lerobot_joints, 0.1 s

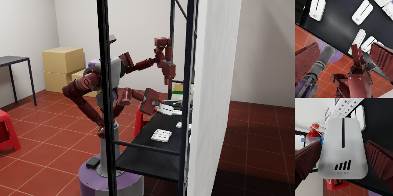R joints 119 -113 -77 -120 19 106 23, 477 -104 143, 60 59 -54, -8 -63 -77, 63. L joints -25 108 -11 -44 -104 109 -101, 494 -29 288, 1 1 -100, 57 -82 -1, 73. Camera 938 -1681 816, -32 88 -34, 94 34 0
{"right_j1.pos": 118.6, "right_j2.pos": -113.0, "right_j3.pos": -77.1, "right_j4.pos": -119.8, "right_j5.pos": 18.6, "right_j6.pos": 106.4, "right_j7.pos": 23.4, "right_grip.pos": 68, "left_j1.pos": -24.8, "left_j2.pos": 108.5, "left_j3.pos": -11.0, "left_j4.pos": -43.6, "left_j5.pos": -104.2, "left_j6.pos": 109.1, "left_j7.pos": -101.3, "left_grip.pos": 79}

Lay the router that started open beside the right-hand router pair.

{"right_j1.pos": 118.7, "right_j2.pos": -112.4, "right_j3.pos": -79.9, "right_j4.pos": -119.3, "right_j5.pos": 14.9, "right_j6.pos": 106.0, "right_j7.pos": 23.1, "right_grip.pos": 23, "left_j1.pos": -24.6, "left_j2.pos": 108.5, "left_j3.pos": -11.0, "left_j4.pos": -43.9, "left_j5.pos": -104.2, "left_j6.pos": 108.9, "left_j7.pos": -101.6, "left_grip.pos": 79}
